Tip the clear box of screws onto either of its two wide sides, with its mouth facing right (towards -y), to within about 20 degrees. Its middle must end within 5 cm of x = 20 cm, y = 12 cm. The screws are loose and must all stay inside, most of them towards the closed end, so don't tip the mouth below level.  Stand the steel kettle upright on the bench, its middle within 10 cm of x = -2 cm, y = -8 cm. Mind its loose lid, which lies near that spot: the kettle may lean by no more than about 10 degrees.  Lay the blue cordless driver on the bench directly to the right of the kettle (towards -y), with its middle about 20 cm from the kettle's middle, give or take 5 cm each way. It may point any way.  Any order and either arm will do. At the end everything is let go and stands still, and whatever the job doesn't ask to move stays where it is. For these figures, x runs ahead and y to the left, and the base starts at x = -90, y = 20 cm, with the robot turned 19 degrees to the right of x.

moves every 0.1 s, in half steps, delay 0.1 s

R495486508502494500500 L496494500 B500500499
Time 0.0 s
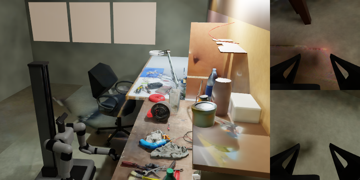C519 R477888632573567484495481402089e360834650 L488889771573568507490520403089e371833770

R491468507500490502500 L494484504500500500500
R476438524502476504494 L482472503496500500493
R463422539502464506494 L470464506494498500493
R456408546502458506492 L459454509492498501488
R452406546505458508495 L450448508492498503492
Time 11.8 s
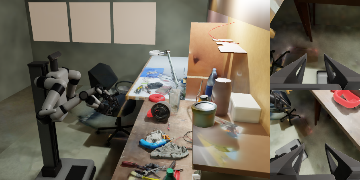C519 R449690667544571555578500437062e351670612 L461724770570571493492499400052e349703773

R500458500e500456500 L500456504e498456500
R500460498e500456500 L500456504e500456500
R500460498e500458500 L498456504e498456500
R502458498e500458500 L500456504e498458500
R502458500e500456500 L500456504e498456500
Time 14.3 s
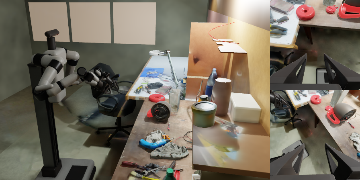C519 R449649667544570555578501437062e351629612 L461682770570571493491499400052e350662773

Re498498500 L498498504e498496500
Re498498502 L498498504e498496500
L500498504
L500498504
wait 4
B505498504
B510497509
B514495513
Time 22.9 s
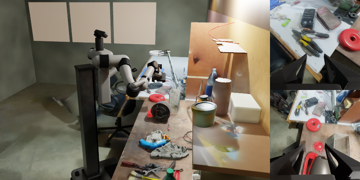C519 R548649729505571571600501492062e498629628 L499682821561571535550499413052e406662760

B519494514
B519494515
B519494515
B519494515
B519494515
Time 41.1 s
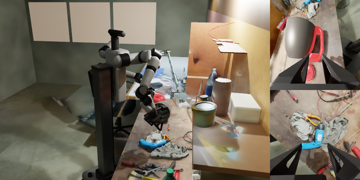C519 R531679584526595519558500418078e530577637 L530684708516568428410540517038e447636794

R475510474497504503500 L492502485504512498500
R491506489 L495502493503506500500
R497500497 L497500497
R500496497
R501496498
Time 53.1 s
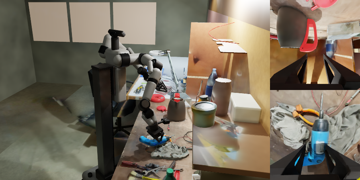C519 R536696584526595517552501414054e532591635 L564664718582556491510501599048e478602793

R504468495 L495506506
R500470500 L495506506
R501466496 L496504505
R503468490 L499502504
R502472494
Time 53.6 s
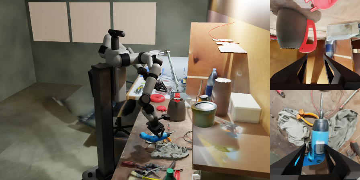C519 R537690584526595517552501414054e532585636 L563665719582557492509501600048e478602793

R498476496
R498478496
R501476496
R502476494
R502482494
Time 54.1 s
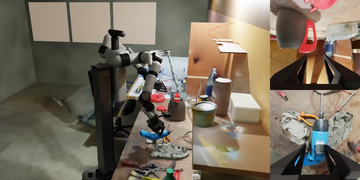C519 R537687584526595517552501414054e531582636 L563665719582557492509501600048e477602794

R500488494
R498492496
R500492497
R500492497
R501492496
R501492496
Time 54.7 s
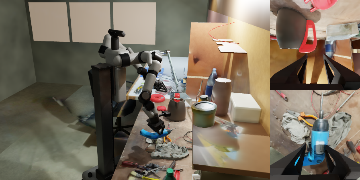C519 R537686584526595517552501414054e531581636 L563665719582557492509501600048e477602794

R500494497
R500496497e506504502
hold
hold
hold
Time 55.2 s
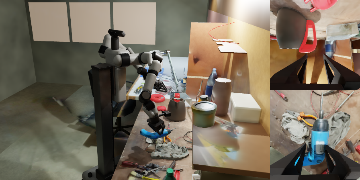C519 R536685583525595516551501414054e532581637 L563665719582557492509501600048e477602794

R505500504
R507500504
R506500502
hold
hold
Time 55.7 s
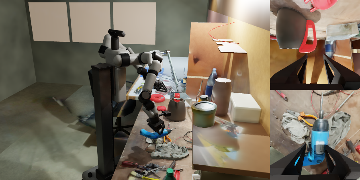C519 R536685584526595517552501414054e532581637 L563665719582557492509501600048e477602794

hold
hold
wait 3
R511498512498502499490
R523498525498504499490
R548500549500510500490
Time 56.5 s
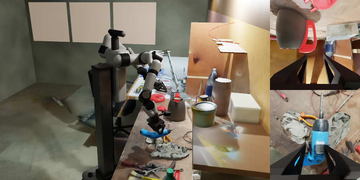C519 R537685585526595516551501414054e532579637 L563665719582557492509501600048e477602794

R574498568500514497490
R591494582498516496490
R588492582497516497490
R586492581498516499490
R583494581498516499490
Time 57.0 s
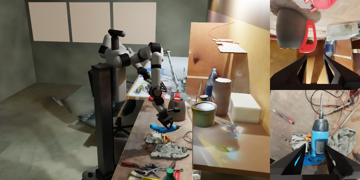C519 R555687605527595514539502408054e530565640 L563665719582557492509501600048e478602793

R585496582497516497490
R585496585498516499490
R584498587501516498490
R586500591501518498490
R580506591500516500490
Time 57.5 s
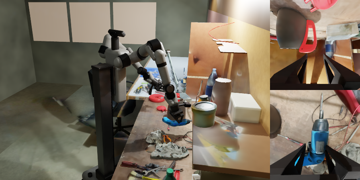C519 R576686625530595508525500403054e530562641 L563665719582557492509501600048e478602793

R579508596501514498490
R563526580503512500490
R549542565502510501490
R525558532499506502490
R507566516
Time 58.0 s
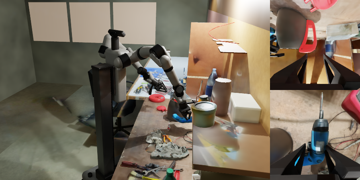C519 R593691644532595506515501401054e535571640 L563665719582557492509501600048e477602793

R493566505
R502554504
R510530506
R512516508
R506510505
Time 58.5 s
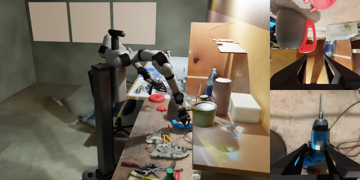C519 R592704644529595505513501401054e539582640 L563665719582557492509501600048e477602794

R510506503
R509502502
R507502501
R506500500
R506500500
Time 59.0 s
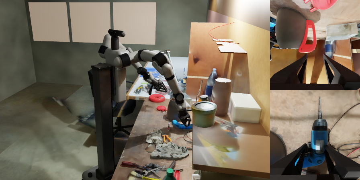C519 R593705645530595505514501401053e539583640 L563665719582557492509501600048e477602794

R506500500
R506500500
hold
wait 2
R502500501500500500524
R502500501500500500524
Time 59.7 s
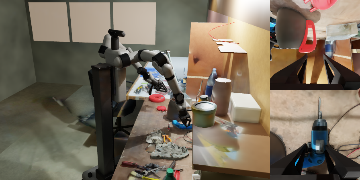C519 R593705644531595505514501401054e539583640 L563665719582557492509501600048e477602794

R502500501500500500521
R495500506502500501505
R495500506
R497500503
hold
R496490502
R496480502
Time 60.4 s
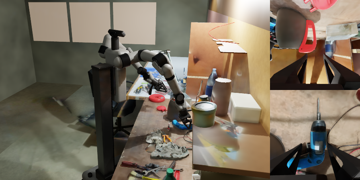C519 R594705644531595504514500401076e539582640 L563665719582557492509501600048e477602794

R496456502
R501430493
R504416493
R502414494
R500428494
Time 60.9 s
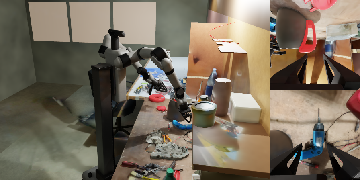C519 R594692645532595505514500401076e537573640 L563665719582557492509501600048e477602794

R498440496
R494460498
R493474499
R493490499
R493496499
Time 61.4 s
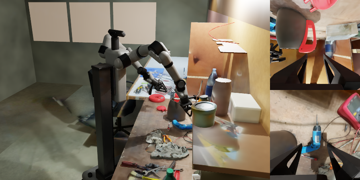C519 R595681645532595504514499401076e533564640 L563665719582557492509501600048e477602794

R493498499
R493500499
R493500499
R493500499
R496498499
hold
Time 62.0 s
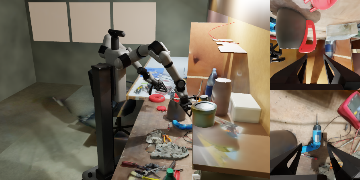C519 R594681645531595505514500401076e533564640 L563665719582557492509501600048e477602794

hold
hold
hold
hold
hold
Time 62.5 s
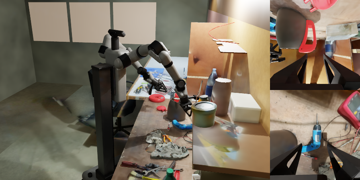C519 R594681645531595505514500401076e532564640 L563665719582557492509501600048e477602794

hold
hold
hold
hold
hold
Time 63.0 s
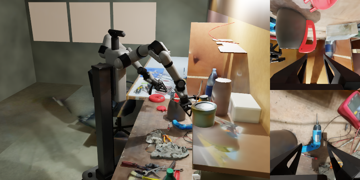C519 R594681645531595505514500401076e532564640 L563665719582557492509501600048e477602794

hold
hold
hold
hold
hold
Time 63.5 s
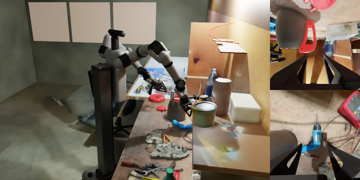C519 R594681645531595505514500401076e532564640 L563665719582557492509501600048e477602794

done
